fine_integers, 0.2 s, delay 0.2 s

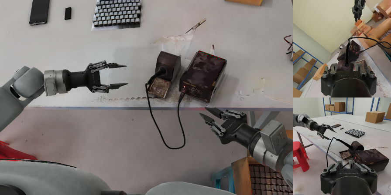R 314 -287 167, 63 63 -46, 70 -71 0, 21. L 459 -38 129, 22 -95 -20, -69 -1 -72, 57. Camera 8 -219 856, 45 13 -88, 6 -99 -11
31409,-28657,16667,-22071,-9133,-13517,2124,45864,-3838,12891,10352,-19573,17473,5746

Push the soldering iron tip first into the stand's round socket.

done
